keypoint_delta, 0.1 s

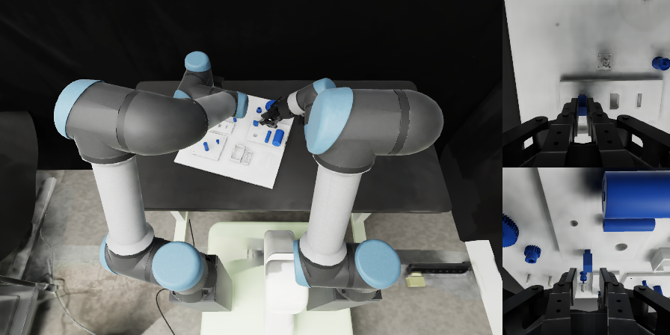R 28 944 698, -64 74 19, -30 -1 -95, 24. L -183 978 727, -1 100 0, 95 0 -30, 9. Camera 1025, -2 89 46, 100 2 0

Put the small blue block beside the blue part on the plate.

R524445493499501496502501504 L516458498491501506507501496
